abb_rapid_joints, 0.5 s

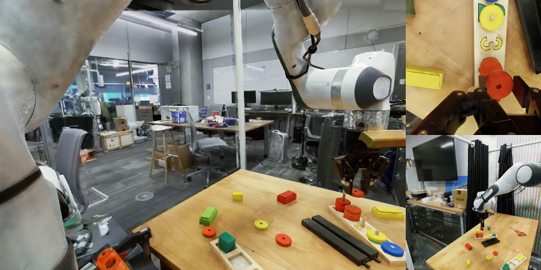R joints -20 41 6 -90 -6 132 -60, 680 -178 102, 1 -1 -100, -74 67 -2, 35. Camera 43 -293 366, 64 74 -20, 76 -65 -3
MoveAbsJ [-19.9,41.4,6.2,-90.3,-6.0,131.6,-59.5], vmax, fine, tool0;
g_MoveTo 35.1;

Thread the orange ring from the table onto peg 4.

MoveAbsJ [-20.3,45.4,6.8,-87.2,-5.9,131.6,-61.4], vmax, fine, tool0;
g_MoveTo 0.5;
